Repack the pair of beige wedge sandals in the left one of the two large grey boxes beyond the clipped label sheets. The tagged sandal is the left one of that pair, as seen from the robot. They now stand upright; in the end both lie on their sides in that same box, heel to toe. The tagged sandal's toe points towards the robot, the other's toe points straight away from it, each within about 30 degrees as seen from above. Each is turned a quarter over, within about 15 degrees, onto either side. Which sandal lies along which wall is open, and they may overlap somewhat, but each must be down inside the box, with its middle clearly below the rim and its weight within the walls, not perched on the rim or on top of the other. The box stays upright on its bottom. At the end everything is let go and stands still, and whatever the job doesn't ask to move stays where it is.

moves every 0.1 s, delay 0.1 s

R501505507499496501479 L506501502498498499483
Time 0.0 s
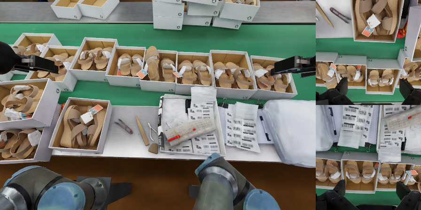C562 R591587325501589545400499504088 L405586330502588548400500505088

R502510514498493503479 L512502505497495498483
R503521530496484506479 L530504511491488496483
R504528540494479507495 L542506516488482494500
R506538554492472509500 L553507520484478492500
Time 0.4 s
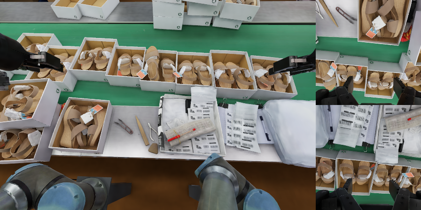C562 R592592331491591542401494492067 L411586332501590543400503495071

R507542559491469510500 L553508520485478492500
R508545564490467512500 L555507520484478492500
R508546563490467512500 L556507520484478492500
R508544561491468512500 L557507521483477491500
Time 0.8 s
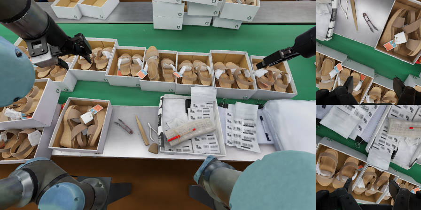C562 R594607353466591523413479456067 L431589339501597525406510467071

R508543558492469511500 L559508522483476491500
R508542559491469511500 L559508522483476492500
R508544561491468511500 L557508521484477492500
R508546559491468511500 L556508520484478492500
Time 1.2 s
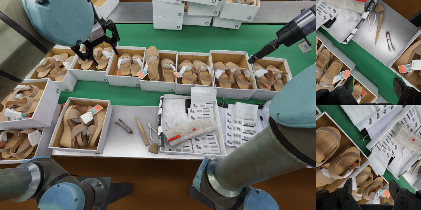C562 R597622374450586495440461430067 L452591347508600505422509438071

R508547555492469511500 L555507520484478492500
R506548544492474509500 L556507520484478492500
R504549536493478508500 L555507520484478492500
R501545524495483506500 L555507520485478492500
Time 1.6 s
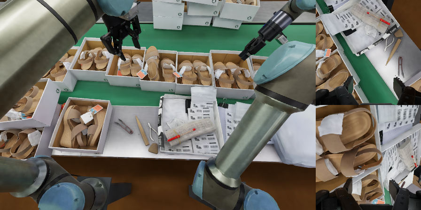C562 R600639393446578468474448419067 L472594355519598489443502418071

R501540520496485505500 L554506520485478492500
R500529513497490503500 L540505515489484494500
R500522510498493502500 L527503511492490496500
R499511504499497501500 L511501505497496498500
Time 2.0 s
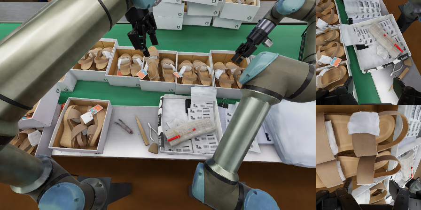C562 R600652400448573455491443419067 L489596361531593479463492407071

R500505502 L505501502
hold
hold
hold
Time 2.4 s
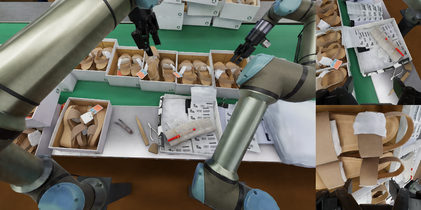C562 R600654400449572453493442419067 L491596362533592478466490407071

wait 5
R494506497498500500500
R489512494495499500500
R483519489493499500500
R481521487493499500500
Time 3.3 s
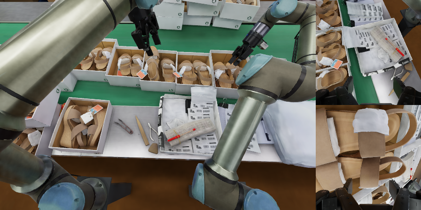C562 R598657399449570450493439421067 L491596362533592478466490407071

R483520487496500500500
R488513490
R494504495
R497501498
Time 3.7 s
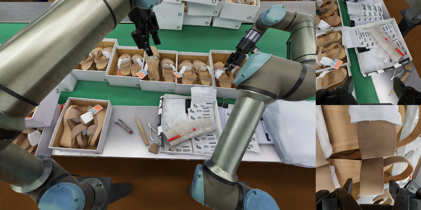C562 R593664395449568447494435424067 L491596362533592478466490407071

R499498500
hold
R500498500
R500498501
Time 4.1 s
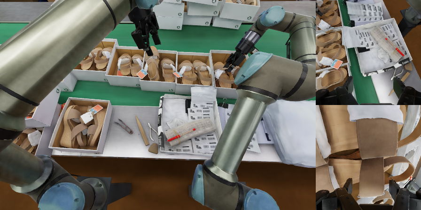C562 R592664395449568447494435424067 L491596362533592478466490407071

R500498501
hold
hold
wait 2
R500500500500500500460
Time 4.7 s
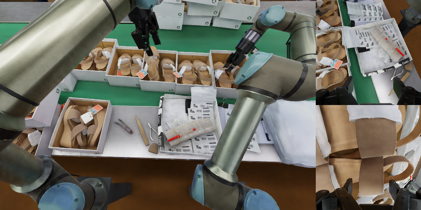C562 R592664395449568447493436424067 L491596362533592478466490407071

R500500500500500500460
R500500500500500500460
R500500500500500500460
R500500499500500500460
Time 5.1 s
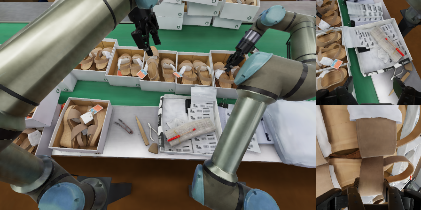C562 R592664395449568447493436424041 L491596362533592478466490407071

R500500499500500500460
R500500500500500500460
hold
hold
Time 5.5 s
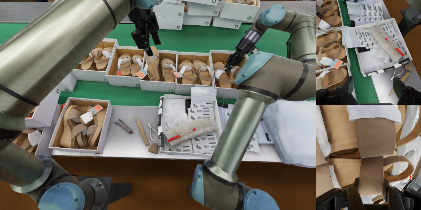C562 R592663395449568447493436424041 L491596362533592478466490407071

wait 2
R500497500
R501492501501500500490
R501479502503500500490 L506500502499498500500
R501468503505500500490 L511501504497497499500
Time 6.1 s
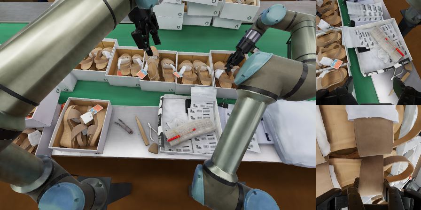C562 R592662395449568447494436424041 L491596362533592478466490406071

R501448502508500500490 L526503509494493497500
R500437500510500499490 L536505513492490496500
R500429498512500499490 L546506516491486495500
R499430497512500499490 L549506517490485495500
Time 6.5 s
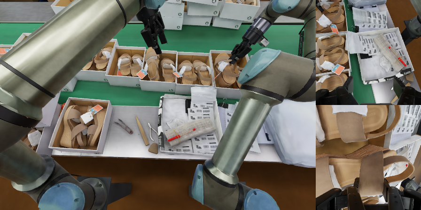C562 R592645395449573454493444418041 L500597365539589475475484404071

R492437493510499501490 L553507518489484494500
R484441489509499502490 L555507519488484494500
R468457482506498505490 L554507519489484494500
R457471477504497506490 L552507518489485495500
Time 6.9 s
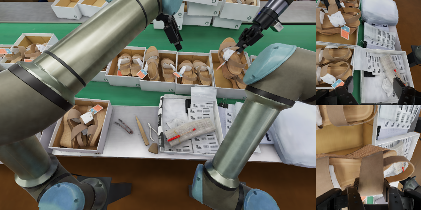C562 R589623392449577463495454412041 L519599372550582472493472404071

R446483472502496508490 L548507517490486495500
R442485470502495509490 L546507516490487495500
R445487471501496510490 L534505511493490496500
R450488474501496509490 L524503507495493498500
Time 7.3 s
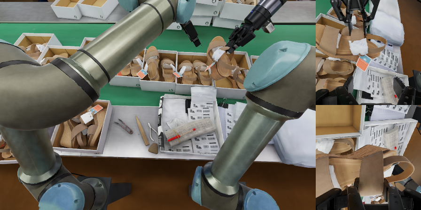C562 R570616383443573462504456410041 L535601378560575472507460409071

R464491481501497506490 L511502503498497499500
R473493486501498504490 L506502502
R488496494 L502501500
R494497497
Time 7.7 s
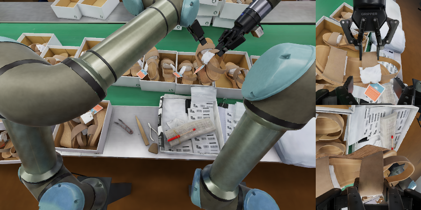C562 R558614376439568460510457410041 L540601379563573473511458410071

hold
hold
hold
hold
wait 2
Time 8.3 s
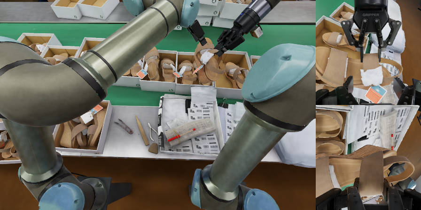C562 R557613376438568461510457410041 L540602379563573473511457410071

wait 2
L504505499
L508509497
L514518494499501500500
L518523493
L520525492
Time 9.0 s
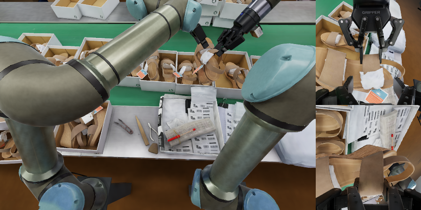C562 R557613376438568461510457410041 L543606378563573472510457410071

L520524492498500500500
L515519493
L513516495
L506508497
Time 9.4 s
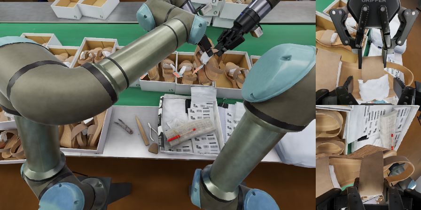C562 R557613376438568461510457410041 L550613375563572471509456411071

L503505499
hold
hold
hold
L499500500500500500460
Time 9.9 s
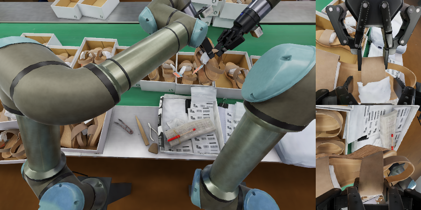C562 R557613376438568461510457410041 L551615375563572471509455411071

L500500500500500500460
L500500500500500500460
L500499500500500500460
L500499500500500500461
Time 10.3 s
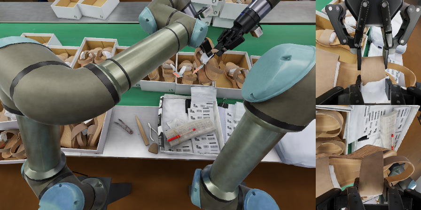C562 R557613376439568461510457410041 L551615374562572470509455411040

L500499500500500500461
L500500500500500500461
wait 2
L500499500
L500499500
L500499500
L500500500
L500500500
L500499500
R500500500500500500526 L500499500
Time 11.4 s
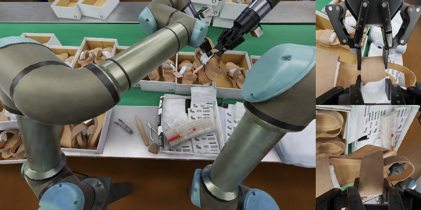C562 R557613376438568461510457410041 L551615374562572470509455411040

R501499500500500500526
R501499500500500500526 L500500500
R501499500500500500520 L500499500
R504497503500500500507
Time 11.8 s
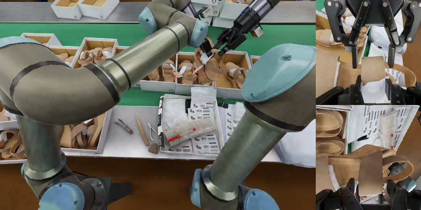C562 R557613376438568461510457410063 L551615375562572470510455411040

R507494504
R514489509500499499500 L492499498
R519487511500499498500 L485497497
R532494517499495491500 L468492493501502500490
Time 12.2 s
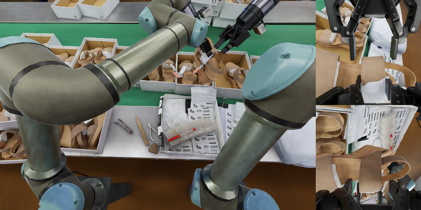C562 R560610377439569461510458410067 L550615374562572470509455411040

R541504519499491485500 L457488490503504500490
R552522522498485476500 L447487487508511501490
R557531522498482472500 L447489486513517501490
R558537523498482469500 L449490486519526501490
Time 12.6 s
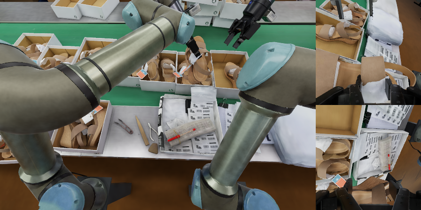C562 R575612384460579453512454412067 L535611371559574470502461408040

R557535523498482470500 L451492486522530500490
R555536523498482469500 L454492487523531500490
R557538523498481468500 L456493487522529500490
R544542518498481467500 L456492486522529501490
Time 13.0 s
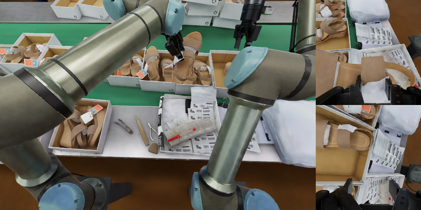C562 R596625392505585447513447416067 L518609366548583471468486406040

R531546514497480467500 L454492486523531501490
R509549506497480467500 L453492486524532501490
R498550503498480467500 L453493487524532501490
R489548499499482470500 L453492486524532501490
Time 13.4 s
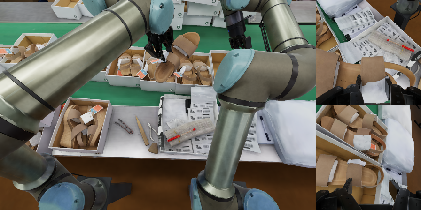C562 R606642397551571452510439421067 L501606361538590479434510425040

R489543500499483473500 L454491488524532500490
R492530499499488480500 L456491488523530500490
R494523500499491485500 L459493489521528500490
R497513500500496493500 L470494492516520500490
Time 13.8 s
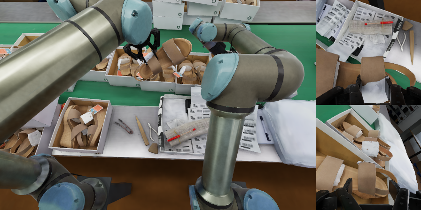C562 R602655396579550464505436423067 L485603356532595493412527462040

R498507500500498497500 L479496495511514500490
L491498499505506500490
L496499500502503500490
hold
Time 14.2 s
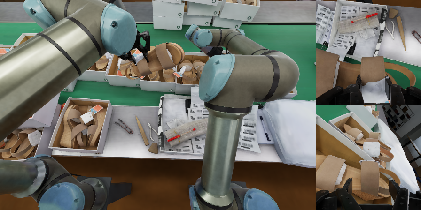C562 R602657396582546466505436424067 L478602354531595500407530481040

hold
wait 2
R506504497
R511507495
R521513490
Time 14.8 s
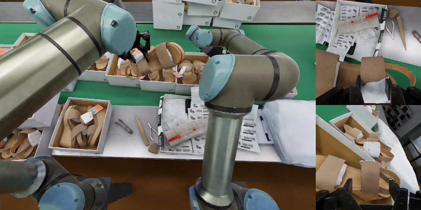C562 R603658396582546466504436423067 L478602354531595500407530481040

R525513489
R523512490
R516507493
R507502497
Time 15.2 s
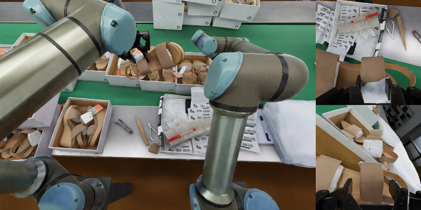C562 R610663393582546466504436424067 L478602354531595500407530481040

R503500498
hold
hold
R500499500500500500460
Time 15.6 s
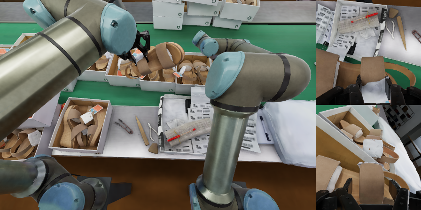C562 R612664392582546466504436424067 L478602354531595500407530481040

R500499500500500500460
R500499500500500500460
R500499500500500500460
R500499500500500500460
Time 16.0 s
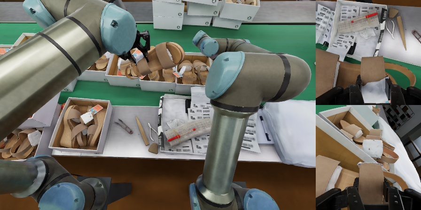C562 R612664392582546465504436424041 L478602354531595500407530481040

R500499500500500500460
R500500500500500500460
R500500501
hold
hold
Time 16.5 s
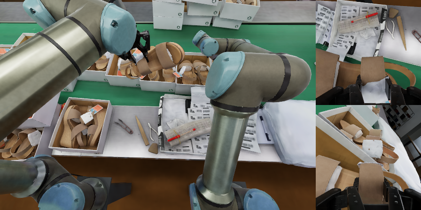C562 R612663392582546466504436424041 L478602354531595500407530481040

hold
R499498500
R498495501500500501490
R498489502501500508490
R499483503501500515490
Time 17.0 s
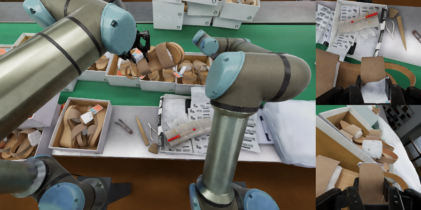C562 R611662392581547465505435424041 L478602354531595500407530481040

R504481503502500523490
R506484503502501527490
R507488503503501531490
R505491503503501533490
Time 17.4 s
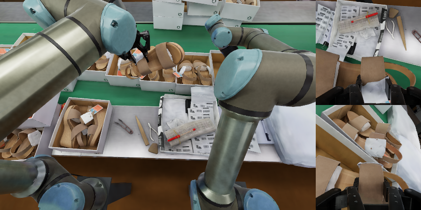C562 R612657393564569466522441422041 L478602354531595500407530481040

R503497502503500534490
R501501502503501534490
R497507501503501534490
R495510501503501534490
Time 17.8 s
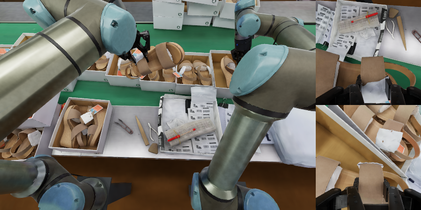C562 R613657394529590468544458420041 L478602354531595500407530481040

R492515500503500534490
R491518500503500534490
R488524499503501534490
R486526499503501534490
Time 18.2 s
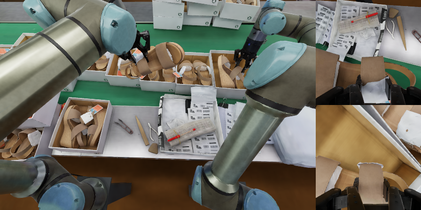C562 R610662393488595472556483419041 L478602354531595500407530481040

R486526498502501529490
R487522497501500524490
R489517496501500514490
R490513495501500508490
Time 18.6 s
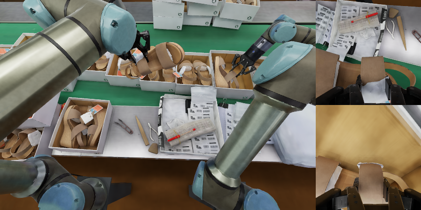C562 R605671393456586474557505418041 L478602354531595500407530481040

R493509496
R496504497
R498501499
hold
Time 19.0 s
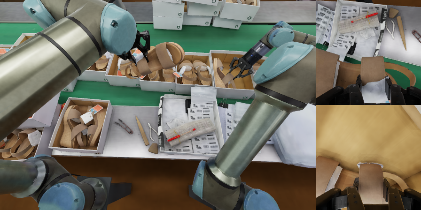C562 R603674391452584475557508418041 L478602354531595500407530481040

hold
hold
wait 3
R500499500500500500521
R501499500500500500521
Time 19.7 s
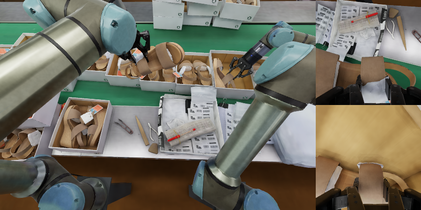C562 R602674391452584475557508418041 L478602354531595500407530481040

R501499500500500500521
R501499500500500500515
R504495502 L508502503502501500490
R507490503 L515504507503503500490
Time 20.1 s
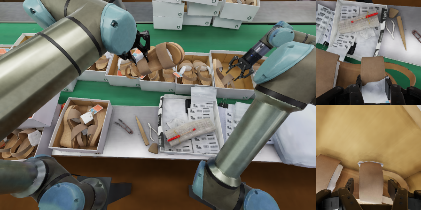C562 R602674391452584475557508418062 L478602354531595500407530481040

R513479506 L536510515507509500490
R518473506 L550513522509513501490
R527466502 L567516528512516500490
R533464495 L570517530512517500490
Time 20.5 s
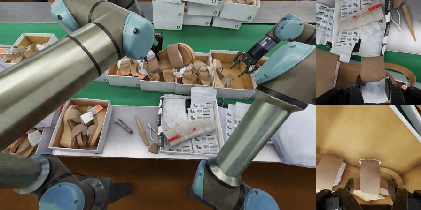C562 R607665393452584475557508418062 L492605360531595505405531494040

R543461483 L575519532513518500490
R550457476 L578519533514519501490
R555456469 L578519533514519501490
R556456469 L575519531514519500490
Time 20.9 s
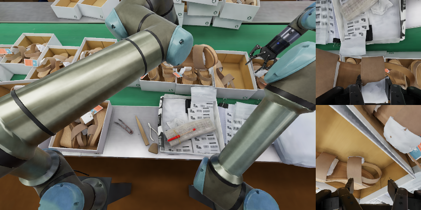C562 R623651387452584475557508418062 L518612372533594513407530521040

R554458469 L572518530513518500490
R552460471 L572519530513517500490
R547464473 L573518531513517501490
R544466475 L574519531513518500490
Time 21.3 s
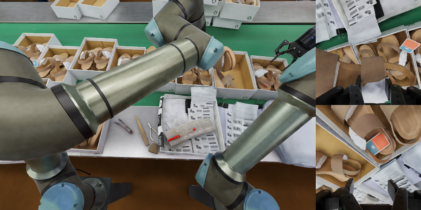C562 R642635376452584475557508418062 L545619383536591521414524545040

R533477481 L574518530513518500490
R524484486 L573518530513518500490
R511494493 L572521529513517501490
R505499497 L571524529513517500490
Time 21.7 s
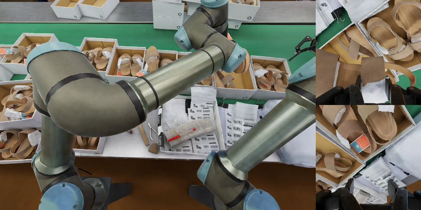C562 R653626370452584475557508418062 L571625395541587527427514566040

R501502500 L563530525510513500490
R501502500 L554533521508510500490
R501502500 L544535516506507500490
R500502500 L540534514505507500490
